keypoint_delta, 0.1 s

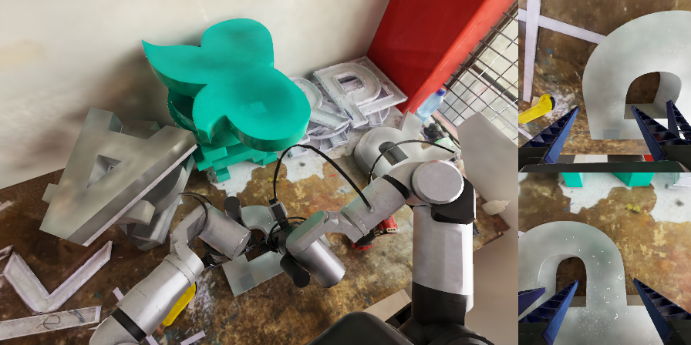R 63 781 202, -22 86 46, 90 0 43, 103. L -84 782 122, -1 100 0, 90 1 43, 103. Camera 840, 0 88 47, 100 0 0

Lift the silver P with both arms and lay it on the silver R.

R501513499499500500499500501 L502514499502499498501500499
